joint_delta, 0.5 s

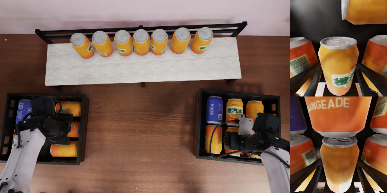R joints -23 100 60 -50 1 -17, 270 -361 41, 0 0 -100, -10 -99 0, 78. L joints 15 106 67 -52 1 -73, 309 331 40, -1 -2 -100, 100 -2 -1, 75. Camera 297 -4 849, 19 2 -98, 1 -100 -1

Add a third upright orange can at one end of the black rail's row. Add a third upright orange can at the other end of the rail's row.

R500500499502500500459 L501501500502501500458
